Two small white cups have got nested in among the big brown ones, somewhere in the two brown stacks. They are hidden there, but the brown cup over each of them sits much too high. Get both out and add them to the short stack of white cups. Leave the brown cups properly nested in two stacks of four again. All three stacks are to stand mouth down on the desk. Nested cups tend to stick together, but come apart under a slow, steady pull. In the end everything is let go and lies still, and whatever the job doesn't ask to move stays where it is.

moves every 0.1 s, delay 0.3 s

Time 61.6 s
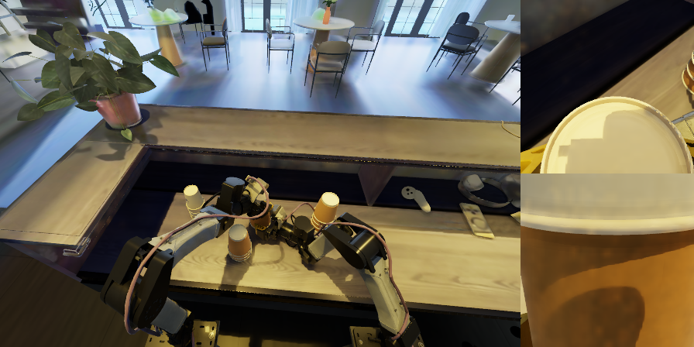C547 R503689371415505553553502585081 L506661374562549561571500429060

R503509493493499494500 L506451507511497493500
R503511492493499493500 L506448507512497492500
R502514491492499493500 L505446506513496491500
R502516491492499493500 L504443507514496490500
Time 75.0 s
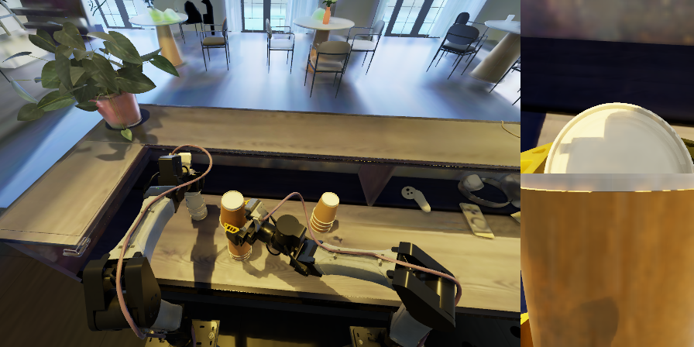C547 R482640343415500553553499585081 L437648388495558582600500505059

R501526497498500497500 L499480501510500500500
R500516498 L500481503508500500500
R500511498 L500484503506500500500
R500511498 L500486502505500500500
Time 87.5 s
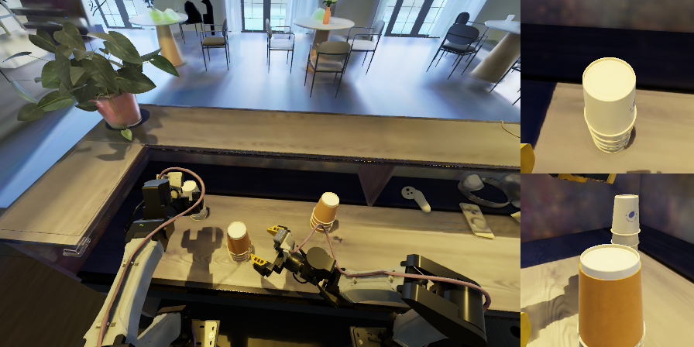C547 R502659329416504553554500584094 L437645365495554584600499506094

L500496500
L500496500
L500496500
L500496500
L500496500
L500496500
L500496500
L500496500
L500496500
L500497500
L500498501
L500498501
L500498501
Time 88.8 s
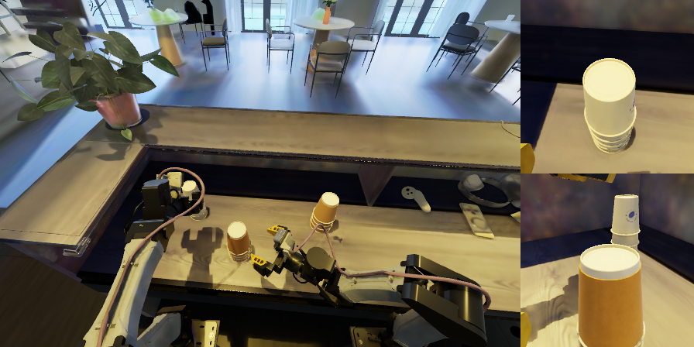C547 R502659329416504553554500584094 L437645364495554584600499506094

L500498501
hold
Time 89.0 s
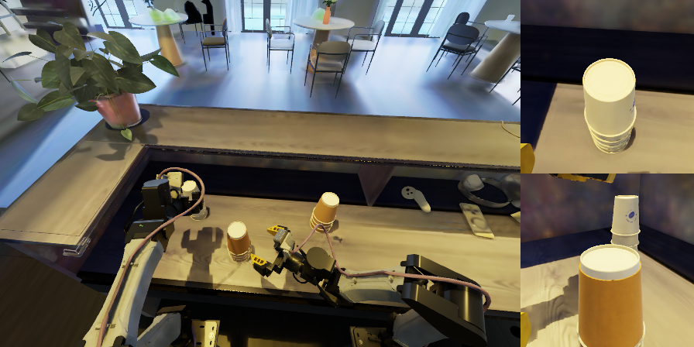C547 R502659329416504553554500584094 L437645364495554584600499506094

done
